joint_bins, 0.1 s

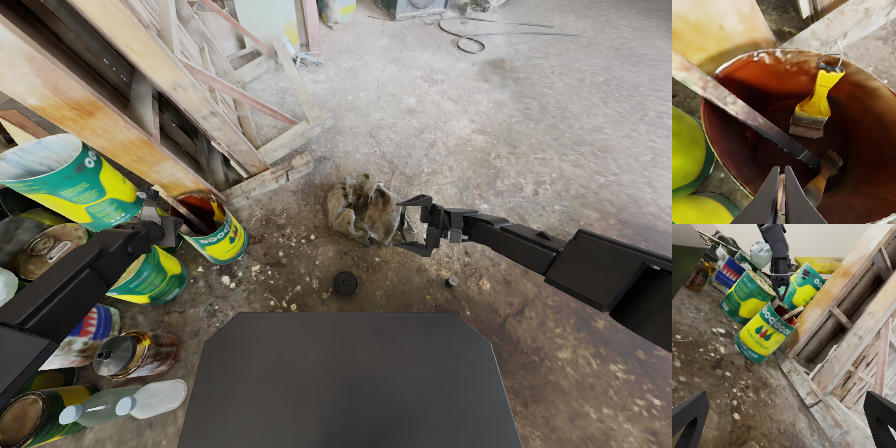R joints -32 39 66 -66 16 10 -67, 497 -131 299, 0 100 0, 71 0 70, 99. L joints 1 -49 -16 78 46 -2 -25, 534 459 245, 71 -2 -70, -9 -99 -6, 3. Torso joints 315. Base. Camera 217 26 785, 50 0 -86, 0 -100 0

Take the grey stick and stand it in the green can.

128 128 128 128 128 128 128 255 128 129 127 127 128 128 129 0 128 128 128 128
